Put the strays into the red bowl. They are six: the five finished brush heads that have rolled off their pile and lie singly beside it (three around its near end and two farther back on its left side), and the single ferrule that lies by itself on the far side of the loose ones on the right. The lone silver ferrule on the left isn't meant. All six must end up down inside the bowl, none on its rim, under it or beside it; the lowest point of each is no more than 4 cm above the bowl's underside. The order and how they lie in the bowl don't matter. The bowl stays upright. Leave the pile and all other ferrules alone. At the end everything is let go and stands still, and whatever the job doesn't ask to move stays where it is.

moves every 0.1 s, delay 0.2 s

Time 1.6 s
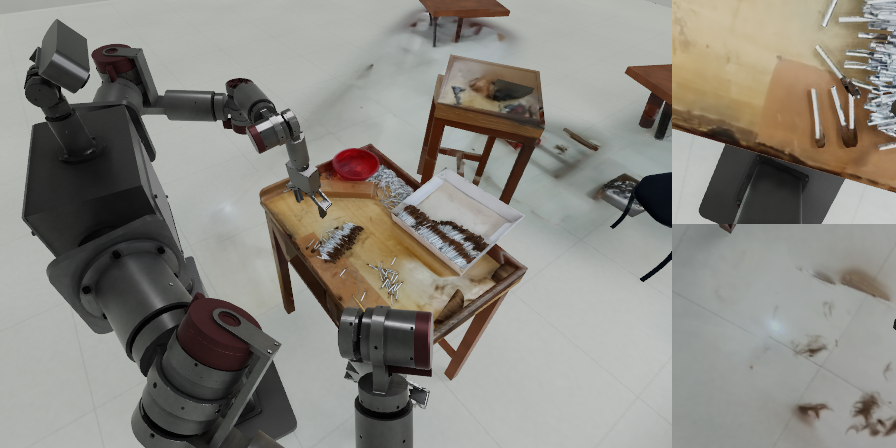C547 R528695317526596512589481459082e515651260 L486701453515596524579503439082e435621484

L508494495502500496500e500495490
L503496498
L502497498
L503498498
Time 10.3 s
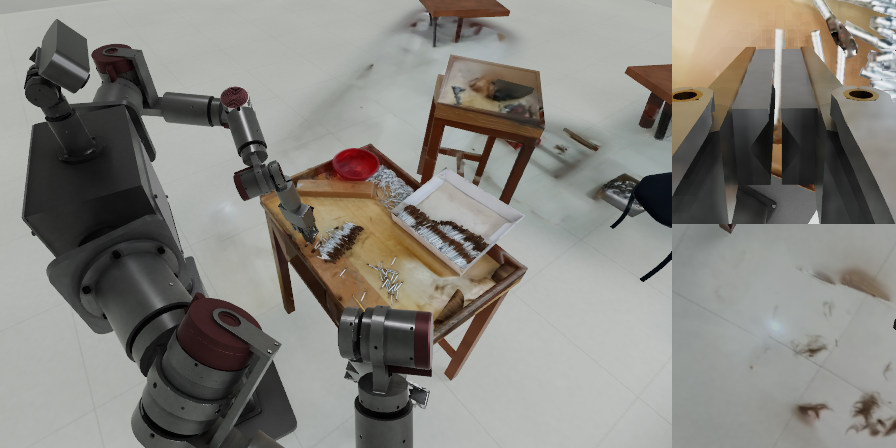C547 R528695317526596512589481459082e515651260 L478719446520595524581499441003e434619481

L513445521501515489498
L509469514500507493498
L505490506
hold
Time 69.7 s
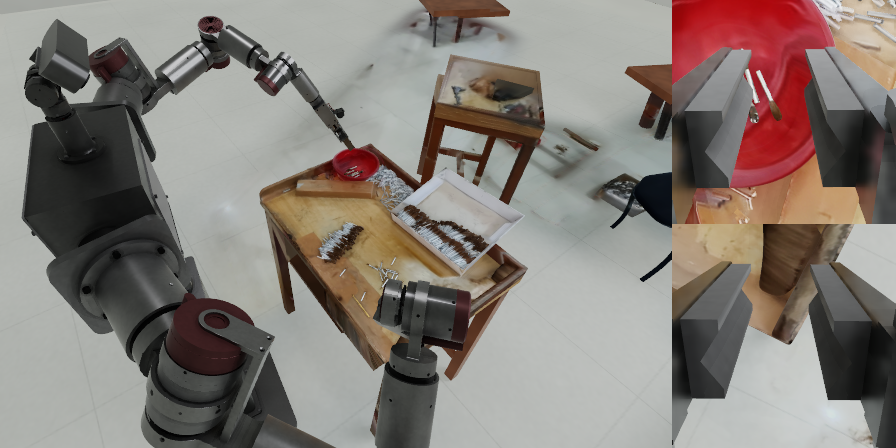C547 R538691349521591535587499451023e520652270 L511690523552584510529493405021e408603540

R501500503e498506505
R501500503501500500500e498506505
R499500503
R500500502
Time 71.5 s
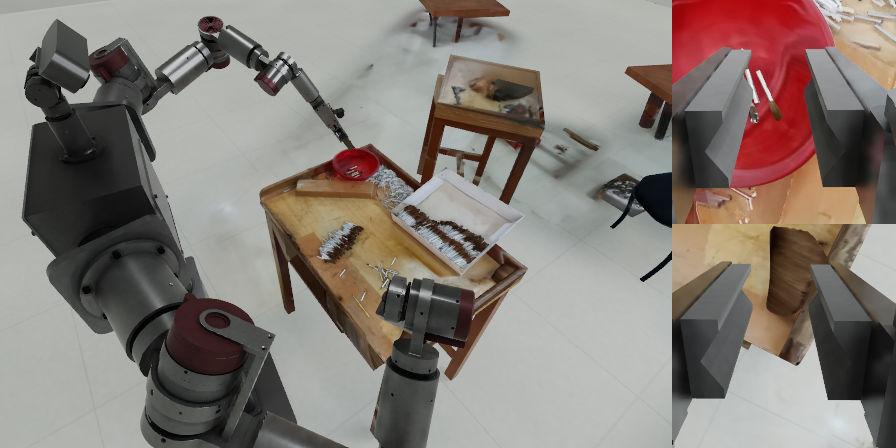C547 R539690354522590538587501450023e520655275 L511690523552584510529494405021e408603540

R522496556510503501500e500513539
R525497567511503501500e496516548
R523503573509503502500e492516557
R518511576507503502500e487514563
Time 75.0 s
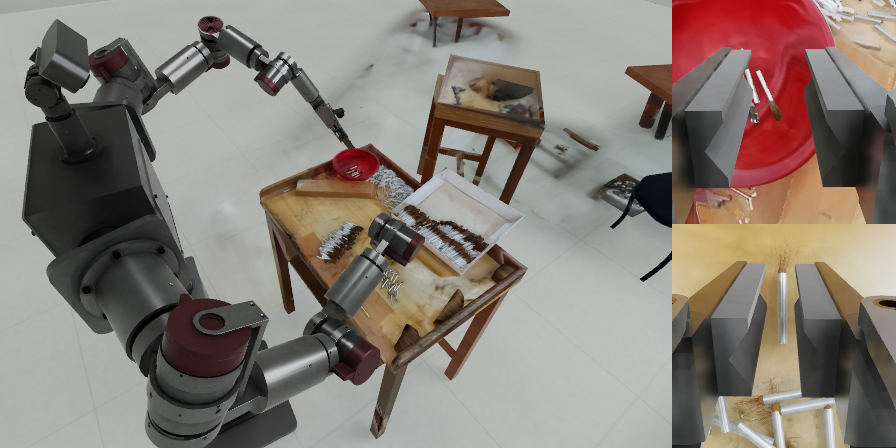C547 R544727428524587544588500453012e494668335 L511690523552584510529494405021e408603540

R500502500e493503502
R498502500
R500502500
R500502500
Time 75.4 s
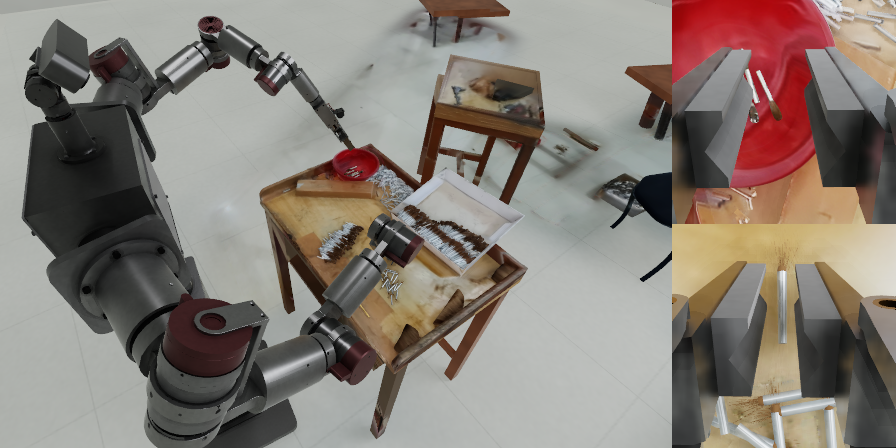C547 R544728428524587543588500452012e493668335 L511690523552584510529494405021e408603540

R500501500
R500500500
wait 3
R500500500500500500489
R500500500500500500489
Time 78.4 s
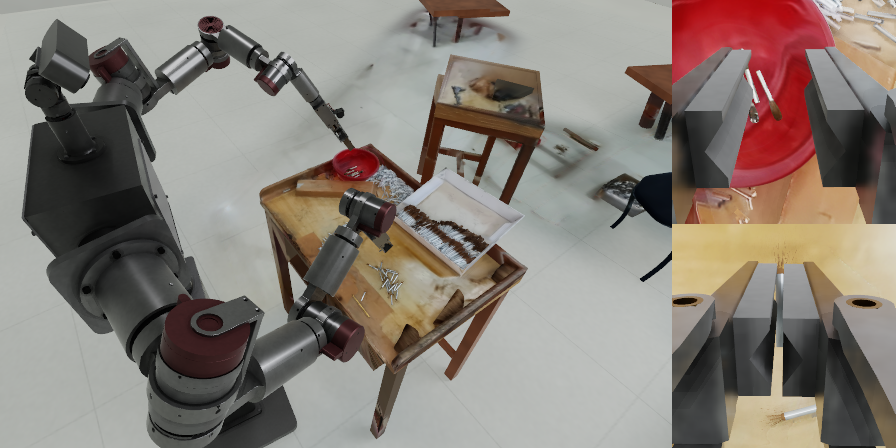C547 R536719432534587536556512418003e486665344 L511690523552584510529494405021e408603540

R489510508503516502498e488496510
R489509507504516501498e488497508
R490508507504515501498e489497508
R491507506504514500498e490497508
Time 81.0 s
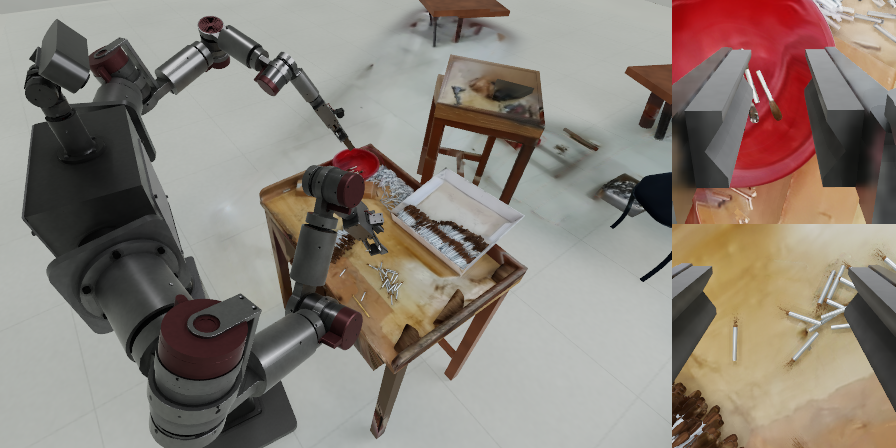C547 R532692413547584528512525404060e487663345 L511690523552584510529494405021e408603540

R511471457500501500512
R507483476500501500507
R504495493
hold
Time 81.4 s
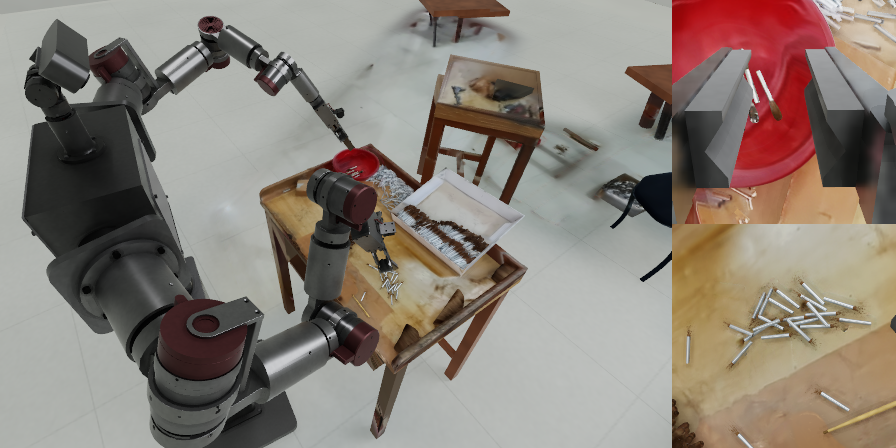C547 R537682397547584527510525404082e494662341 L511690523552584510529494405021e408603540

hold
L502502498e503500498
L507506491501500501500e510502491
L513511481502501501500e520503482
L518516468503503502500e528505473
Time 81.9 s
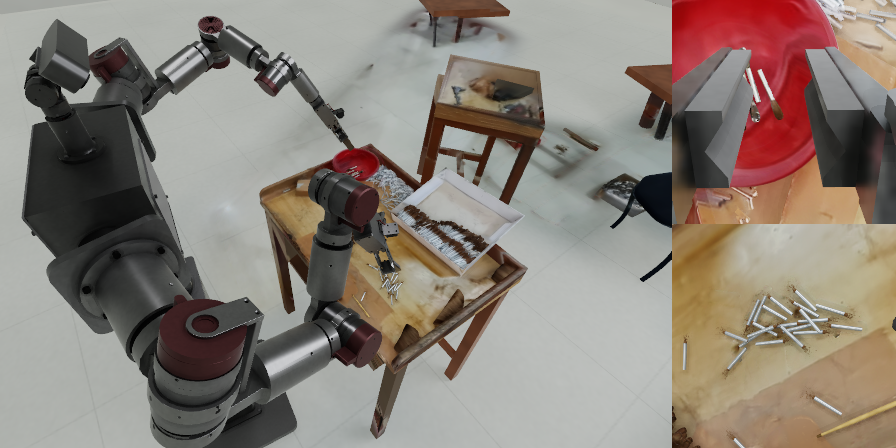C547 R537682397547584527510525404082e495662340 L513691521552585512530494405021e412604537

L522521459503504502500e533509464
L524525446503504502500e536512455
L523528436504504502500e536515447
L520529426503506501500e533518441
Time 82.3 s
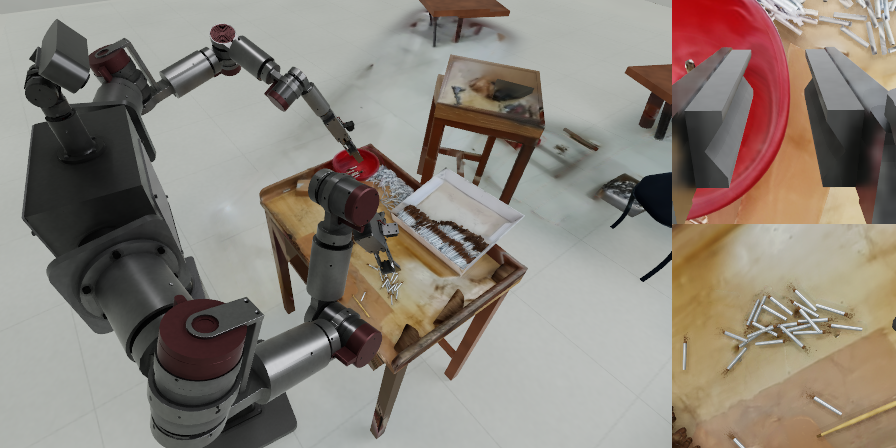C547 R537682397546584527510525404082e495662340 L523699505551585514527500404021e423607522

L515529418502507500500e526520438
L511527414501506500500e520522436
L505525413501506500500e514522435
L499523414500507499500e507521439
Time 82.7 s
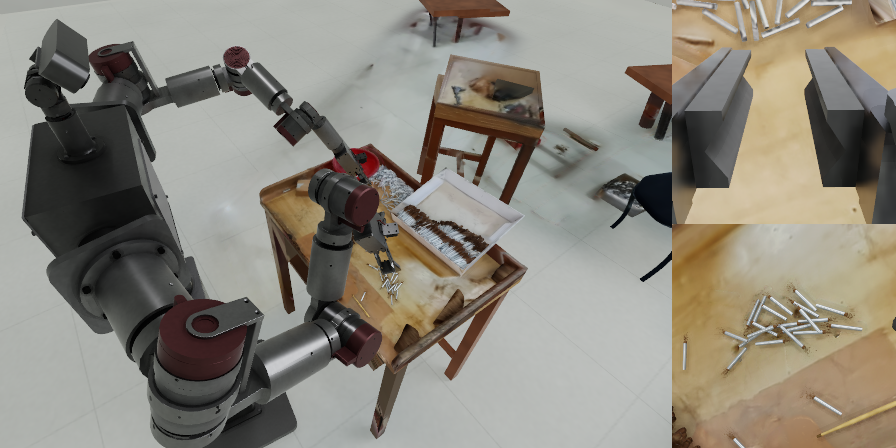C547 R537682397546584527510525404082e495662340 L529708478552585513521502402022e432614502

L495518421499506499500e502518447
L493514433499505499500e498515455
L492510448499504499500e497511466
L494506468e497506480
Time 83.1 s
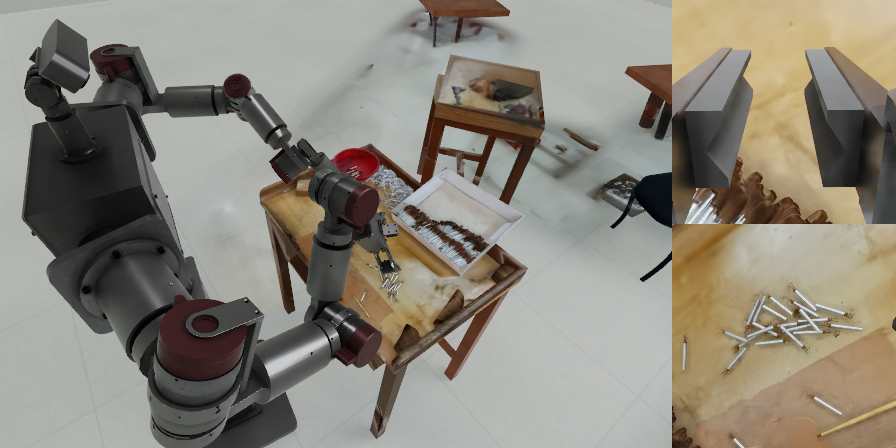C547 R537682397546584527510525404082e495662340 L529716447554584509514501401022e435621481

L497502486e499503491
L499501496
hold
hold
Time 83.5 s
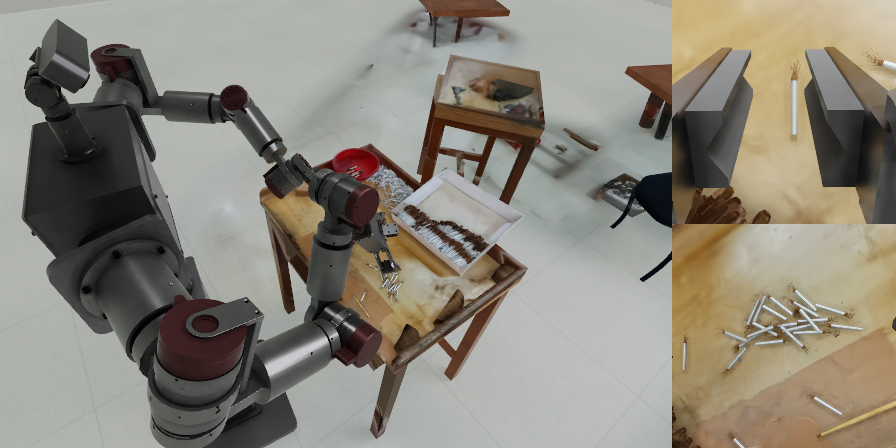C547 R537682397546584527510525404082e495662340 L527717440554584507513500401022e434624473

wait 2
L500510498e498508494
L501528494e494523483
L499532491e492526479
L497519493e495515488
L498506497
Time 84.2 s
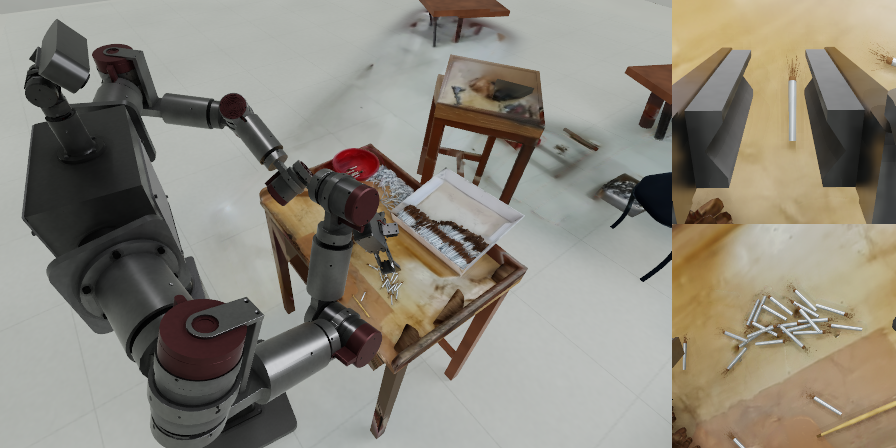C547 R537682397546584527510525404082e495662340 L528725438555583507513500401022e433628471

hold
hold
hold
L500501499500500500489
L500502499500501500489
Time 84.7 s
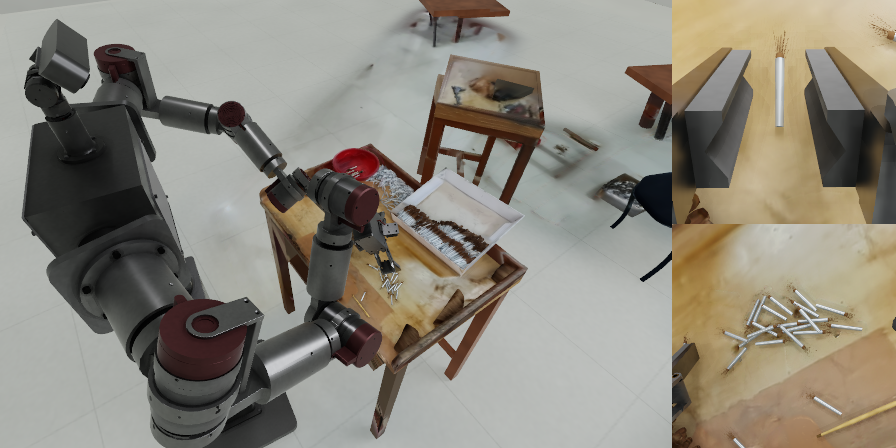C547 R537682397546584527510525404082e495662340 L528727438554584507513500401022e432631468

L500502499500501500493
L500502501
hold
L501501501
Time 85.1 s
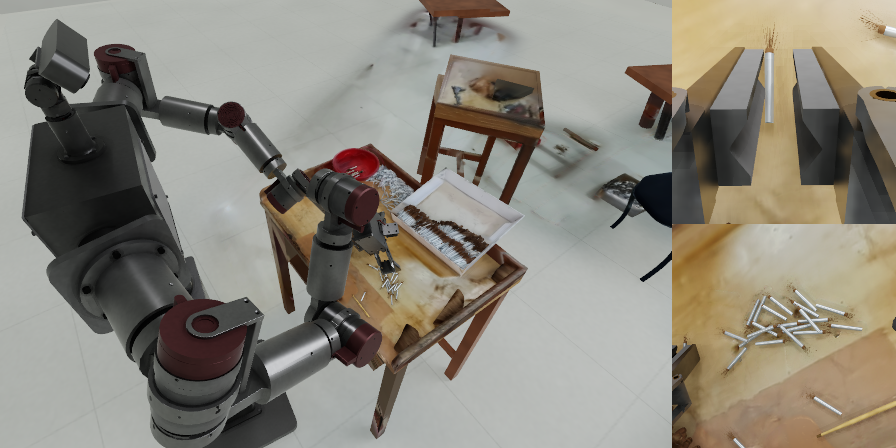C547 R537682397546584527510525404082e495662340 L527727436554584506511500401012e432631468

L501502500
L500502500
L499502500
L500502500
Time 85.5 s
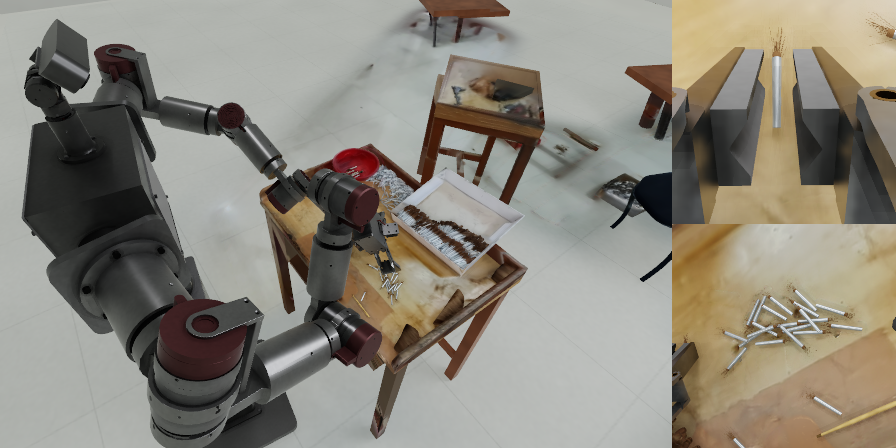C547 R537682397546584527510525404082e495662340 L528728437554584507512500401012e432632468

L500502500
L500500500
hold
hold
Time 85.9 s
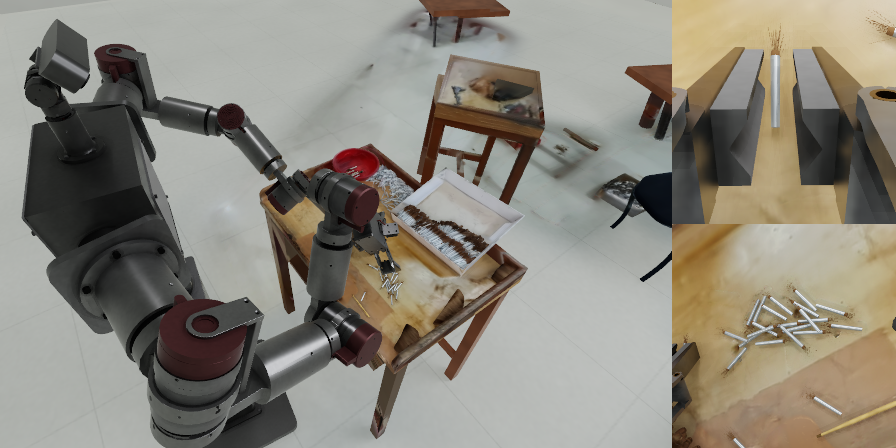C547 R537682397546584527510525404082e495662340 L528728437555584507512500401012e432632468

hold
L500501500500500500489
L500501500500500500489
hold
hold
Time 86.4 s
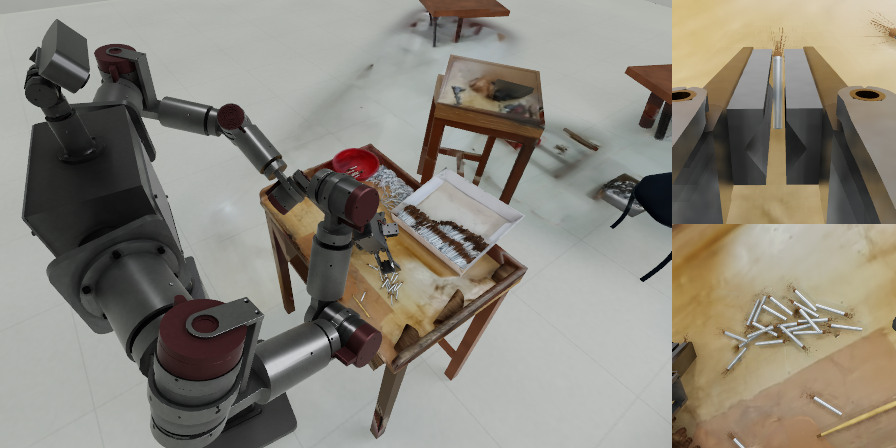C547 R537682397546584527510525404082e495662340 L528728437555583507512500401003e432632468

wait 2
L500492500
L500485500
L501465507500493502498
L501448515500485504498
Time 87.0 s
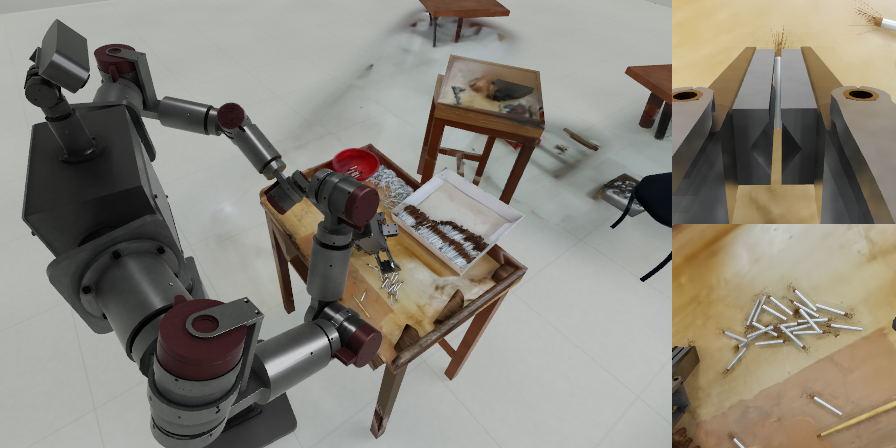C547 R537682397546584527510525404082e495662340 L527726436554584506511500401003e432629467

L500444518500487503498
L498446516499492502498e505464512
L502467513500496500498
L503487506
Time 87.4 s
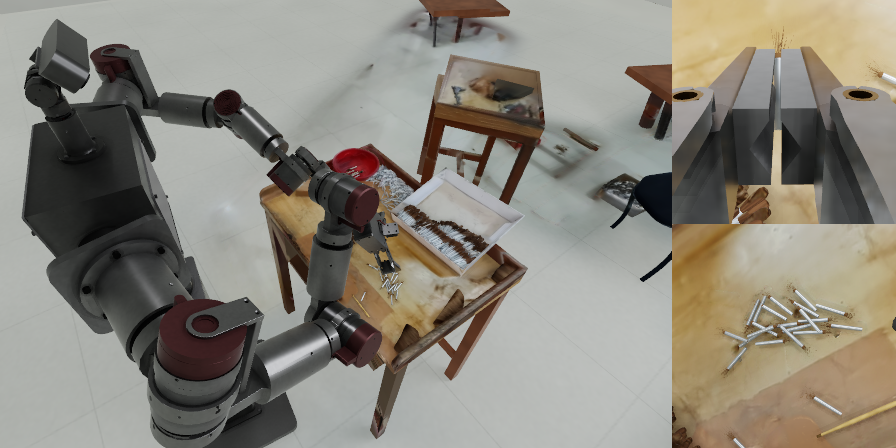C547 R537682397546584527510525404082e495662340 L526704443548587515528501404003e433620466

hold
hold
hold
hold
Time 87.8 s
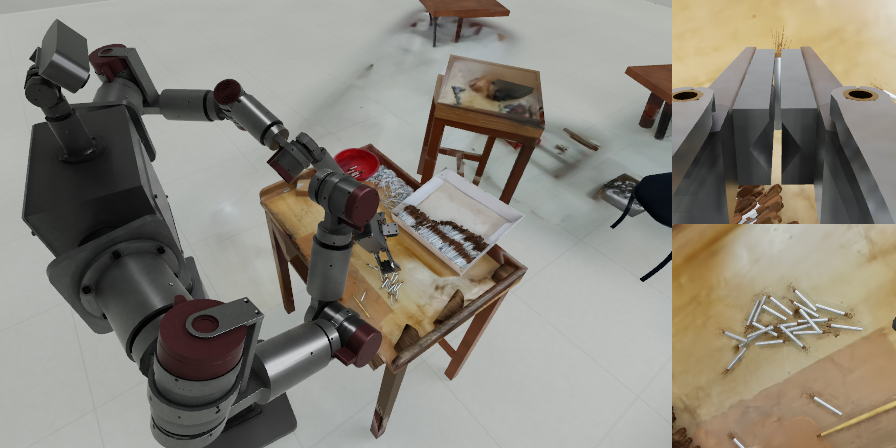C547 R537682397546584527510525404082e495662340 L526703443548587515528501404003e434616469

L502500506e501499506
L504501519e503499516
L507502538500500501498e505498530
L509502557e504498541
L509503571500498501498e502497551
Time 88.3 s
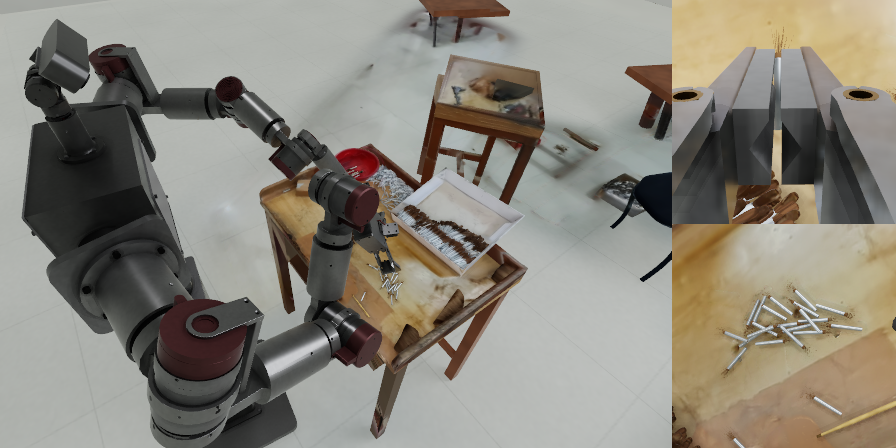C547 R537682397546584527510525404082e495662340 L528703454547587515528501404003e434615478

L505503582500498502498e498498558
L500502588e492498564
L494502590e486498569
L489501589e479499568
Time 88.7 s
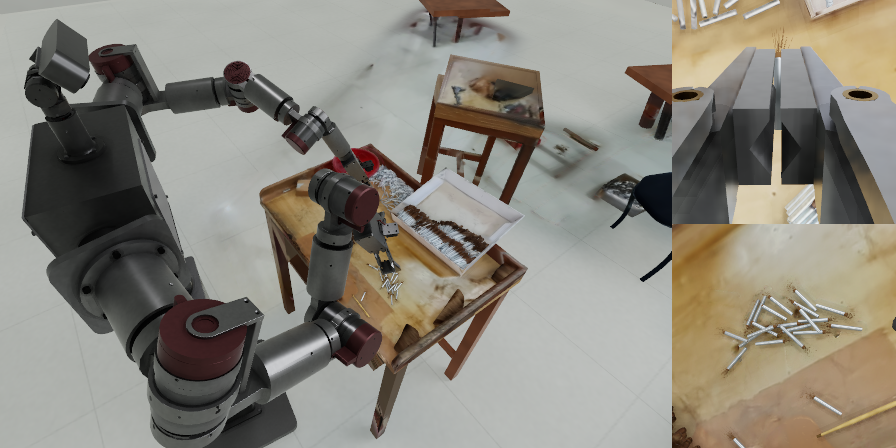C547 R537682397546584527510525404082e495662340 L529704486546588515528502404003e432614501

L484499586e473500564
L481498578499498499498e470500558
L479498567e469499550
L480497555499499498498e471499540
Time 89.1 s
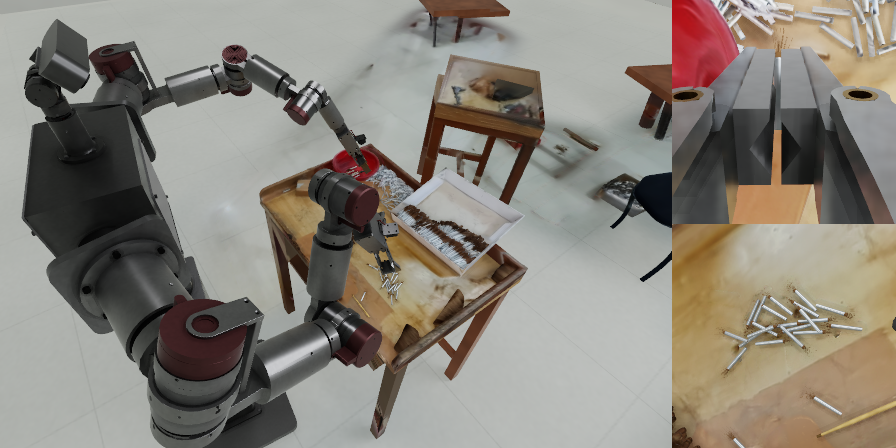C547 R537682397546584527510525404082e495662340 L524704515546587515529502404003e425614521

L484497541e476500530
L490498526e485500517
L496500511e494500506
L499500502
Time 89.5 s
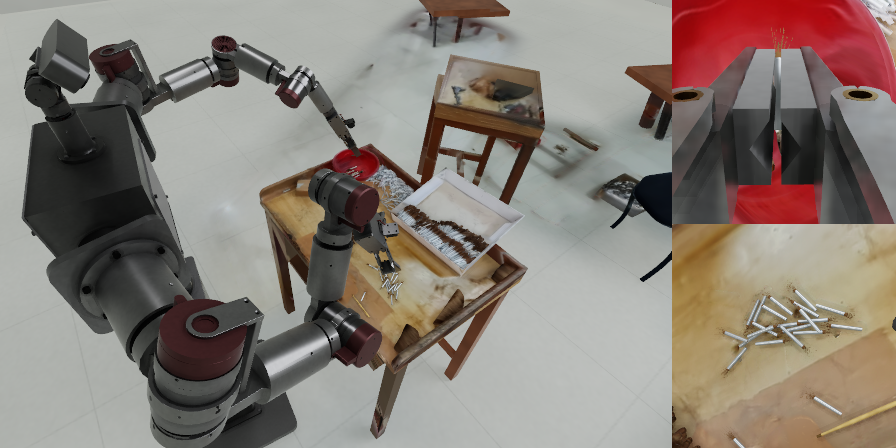C547 R537682397546584527510525404082e495662340 L518703532548587515529500404003e416614534

hold
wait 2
L501517500e502509498
L503549499e506525493
L500558497e506530491
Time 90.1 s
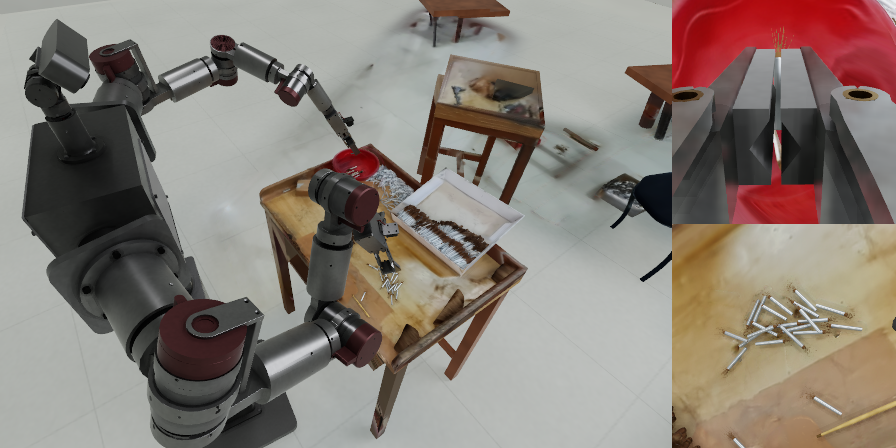C547 R537682397546584527510525404082e495662340 L518707533548586515530500404003e415617534

L497534496e503517495
L498511497
L500501499
hold
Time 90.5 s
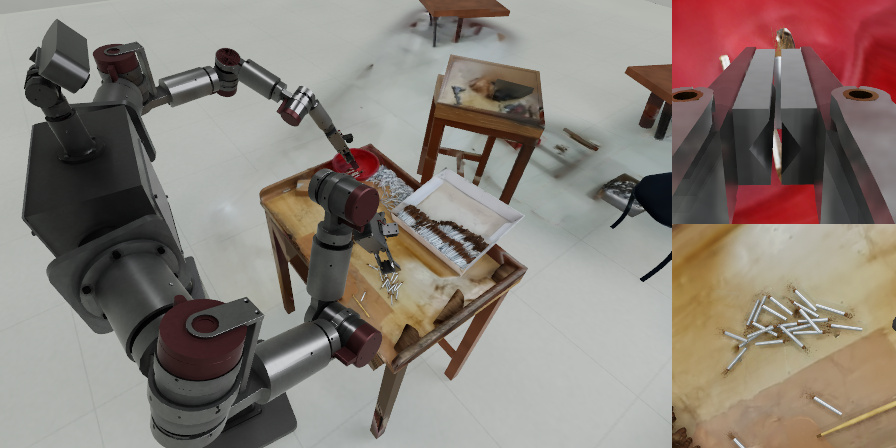C547 R537682397546584527510525404082e495662340 L518720532547587515530500404003e416623533

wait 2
L500500499500500499517
L500500499501500499517
L497479498501501500513
L494458498
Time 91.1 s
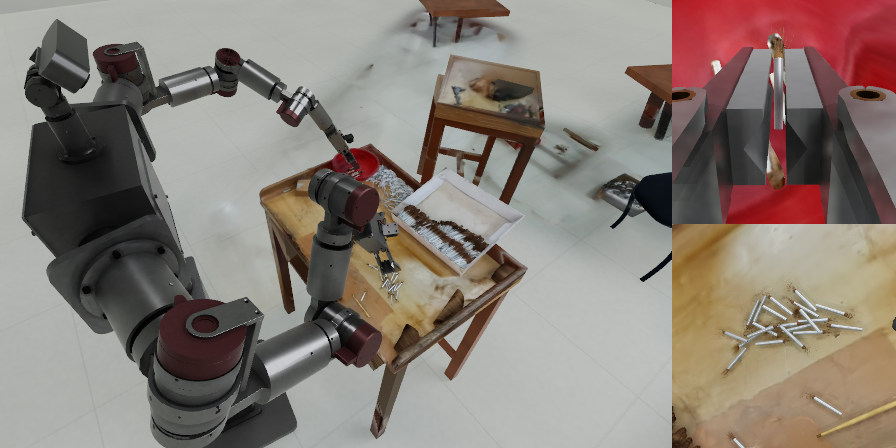C547 R537682397546584527510525404082e495662340 L518718531548587515529501404017e415620534

L489446498
L483444497
L487449499500499499532
L491452499500499499532
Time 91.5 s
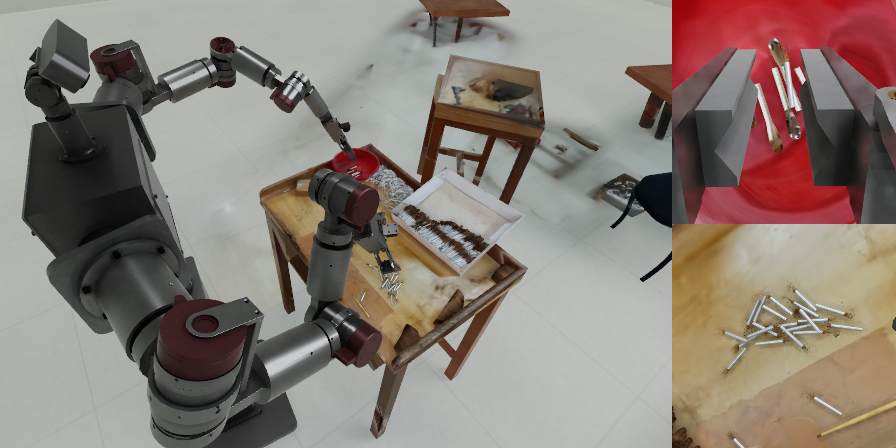C547 R537682397546584527510525404082e495662340 L513701529547587515528501404018e413613537

L495456499500499499540
L497459500500499499538
L499476500500499499527
L501492500500500498512
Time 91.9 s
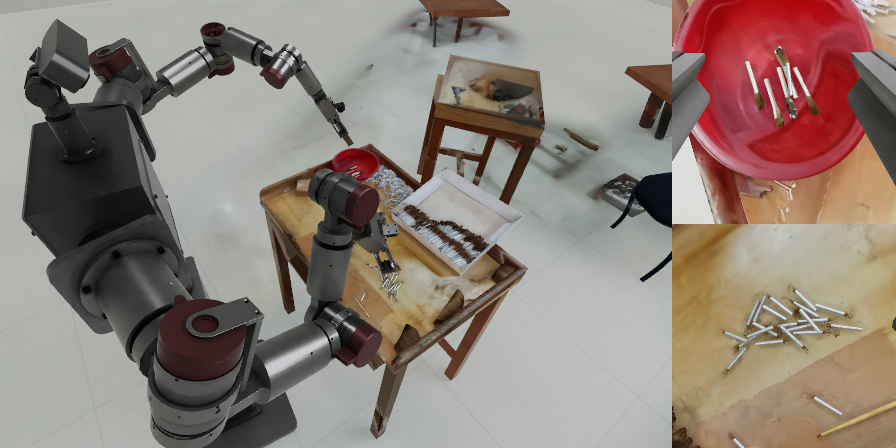C547 R537682397546584527510525404082e495662340 L510682529547587515529501404075e409605540

L500499501
hold
hold
hold
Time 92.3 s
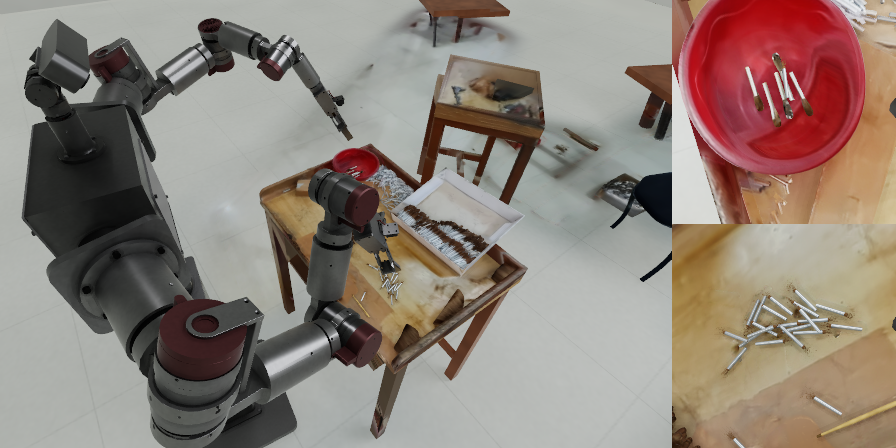C547 R537682397546584527510525404082e495662340 L509681528548587514528500404082e408604540

hold
hold
hold
hold
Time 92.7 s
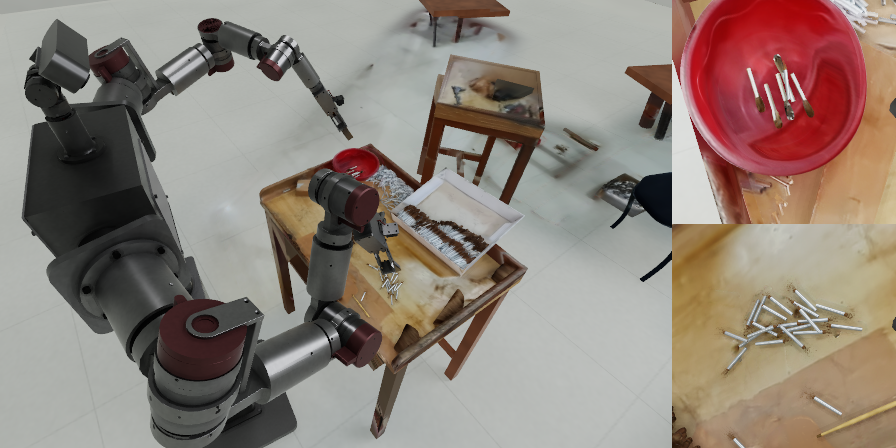C547 R537682397546584527510525404082e495662340 L509681529548586515529500404082e408604540

hold
hold
hold
hold
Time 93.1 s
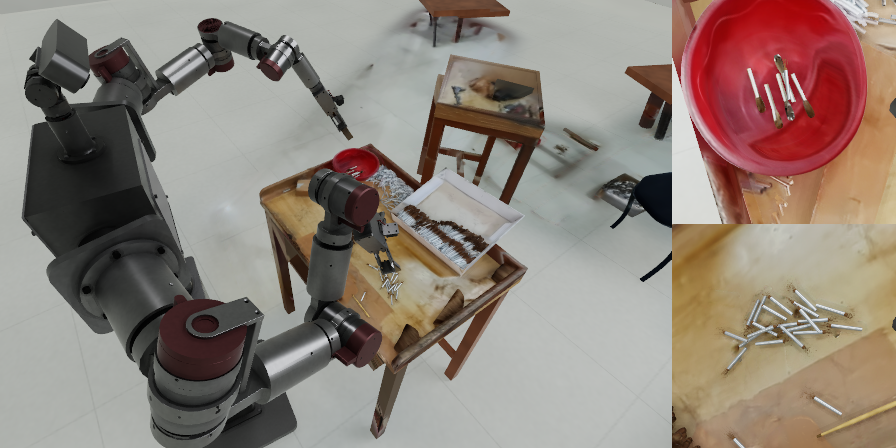C547 R537682397546584527510525404082e495662340 L509681529548586515529500404082e408604540

hold
hold
hold
hold
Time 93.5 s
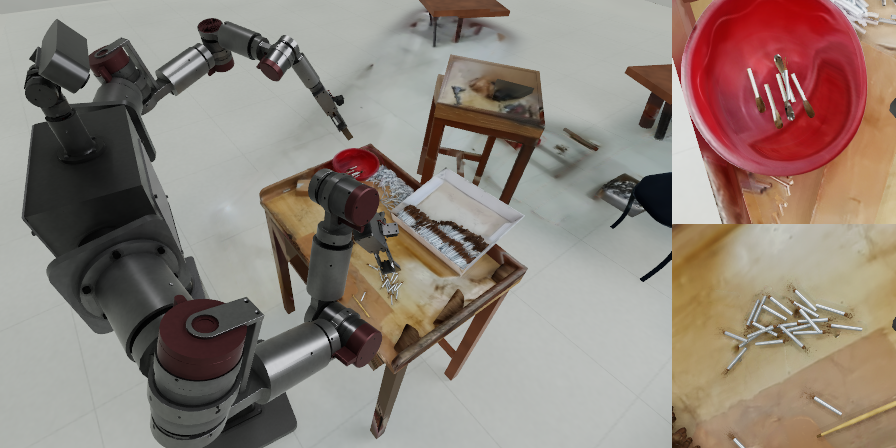C547 R537682397546584527510525404082e495662340 L509681529548586515529500404082e408604540

hold
hold
hold
hold
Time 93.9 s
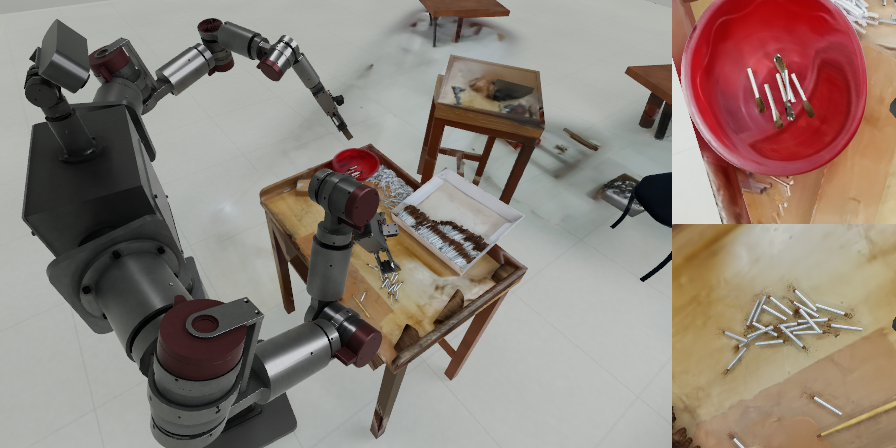C547 R537682397546584527510525404082e495662340 L509681529548586515529500404082e408604540

done
